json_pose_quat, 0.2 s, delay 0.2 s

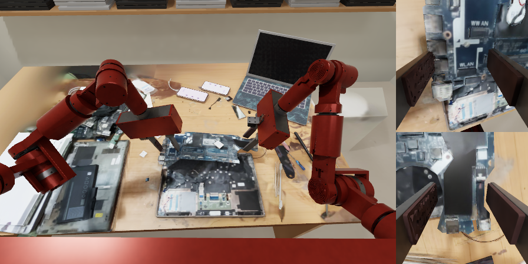R 491 -165 83, 6 33 -94, 99 -15 1, 49. L 464 99 83, 0 -28 -96, -8 -96 28, 52. Base. Head 0 52. Camera 113 0 605, 63 0 -78, 0 -100 0
{"right": {"position": [0.491, -0.165, 0.083], "rotation": [0.107, -0.749, -0.641, -0.131], "gripper": 0.049}, "left": {"position": [0.464, 0.099, 0.083], "rotation": [0.143, 0.989, -0.038, 0.008], "gripper": 0.052}, "base": [0.000, 0.000, 0.000], "head": [0.000, 0.905]}

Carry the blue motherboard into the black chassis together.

{"right": {"position": [0.475, -0.165, 0.071], "rotation": [0.105, -0.741, -0.650, -0.129], "gripper": 0.006}, "left": {"position": [0.443, 0.098, 0.069], "rotation": [0.142, 0.989, -0.027, 0.004], "gripper": 0.050}}
